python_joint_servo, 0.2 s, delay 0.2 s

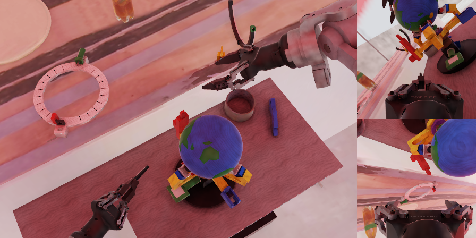R joints 34 63 -86 67 -88 24 54, 568 46 188, -8 82 -57, -91 17 38, 102. L joints 113 -41 -15 -116 17 -7 -25, 360 188 -13, 91 -38 -17, -39 -62 -68, 14. Camera 99 29 882, 45 8 -89, 18 -98 0
right.servo_j([0.587, 1.103, -1.502, 1.177, -1.528, 0.426, 0.938])
right.gripper.move(0.102)
left.servo_j([1.977, -0.715, -0.256, -2.020, 0.293, -0.117, -0.437])
left.gripper.move(0.014)

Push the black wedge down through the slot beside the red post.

left.servo_j([1.939, -0.521, -0.310, -2.000, 0.599, -0.084, -0.423])
left.gripper.move(0.000)
